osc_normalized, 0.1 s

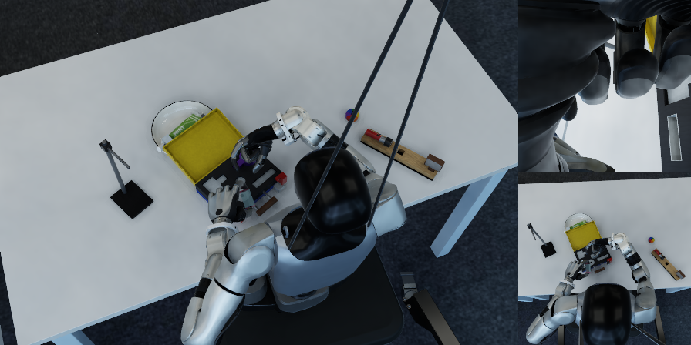R 244 77 167, -84 55 5, 53 82 -22, 32, tips -39 72 130, -38 117 130, -32 75 77, -47 78 73, -57 80 60. L 190 96 122, 21 -72 -66, 95 -1 32, 43, tips 11 70 134, 9 127 131, 14 82 77, 29 84 75, 42 84 66. Camera -418 243 1305, 49 -14 -86, -28 -96 0

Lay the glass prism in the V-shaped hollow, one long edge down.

[0.007, -0.010, -0.001, -0.007, -0.005, -0.005, 0.13, 0.000, 0.000, 0.000, 0.000, 0.000, 0.000, 0.000, 0.000, 0.000, 0.000, 0.000, 0.000, 0.000, 0.000, 0.000, 0.010, 0.031, -0.026, -0.019, 0.071, 0.061, 1.00, 0.000, 0.000, 0.000, 0.000, 0.000, 0.000, 0.000, 0.000, 0.000, 0.000, 0.000, 0.000, 0.000, 0.000, 0.000]
